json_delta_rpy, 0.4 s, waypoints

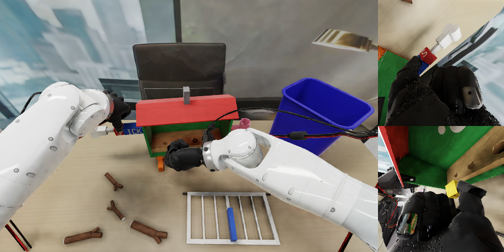R 518 44 125, 79 23 -57, 29 -96 1, 23, tips -21 -135 203, -16 -162 196, -21 -125 110, -6 -125 109, 8 -117 98. L 585 236 186, 1 3 -100, 99 13 1, 43, tips -24 116 208, -10 170 203, -19 123 108, -9 124 94, 8 116 92. Camera 166 -8 612, 69 1 -72, 1 -100 0

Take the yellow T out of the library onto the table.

{"right": {"position": {"x": -5.9, "y": 1.3, "z": 1.5}, "rotation": {"roll": 0.2, "pitch": 0.1, "yaw": 0.0}, "grip": 0.00, "thumb": {"thumb_x": -0.1, "thumb_y": 0.1, "thumb_z": 0.1}, "index": {"index_x": -0.1, "index_y": -0.2, "index_z": 0.1}}, "left": {"rotation": {"roll": 0.0, "pitch": -0.1, "yaw": 0.1}, "grip": 0.49, "thumb": {"thumb_x": 0.4, "thumb_y": 0.3, "thumb_z": -0.1}, "index": {"index_x": 0.3, "index_y": -0.4, "index_z": -0.2}}}
